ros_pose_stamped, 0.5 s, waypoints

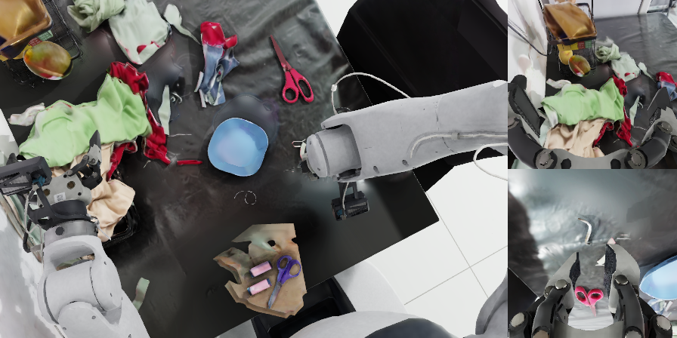R 343 -170 62, 0 0 -100, 15 99 0, 27. L 557 238 320, 95 -16 -26, -16 -99 1, 121. Camera 302 11 1107, 9 -5 -99, -45 -89 0
right_pose: {position: {x: 0.3434, y: -0.1695, z: 0.0622}, orientation: {x: 0.076, y: 0.997, z: 0.000, w: 0.001}}
right_gripper: {position: 0.0265}
left_pose: {position: {x: 0.5568, y: 0.2382, z: 0.3197}, orientation: {x: 0.790, y: -0.063, z: 0.607, w: 0.052}}
left_gripper: {position: 0.1206}

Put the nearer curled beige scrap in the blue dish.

right_pose: {position: {x: 0.3469, y: -0.1785, z: 0.0117}, orientation: {x: 0.073, y: 0.997, z: 0.001, w: 0.001}}
right_gripper: {position: 0.0269}
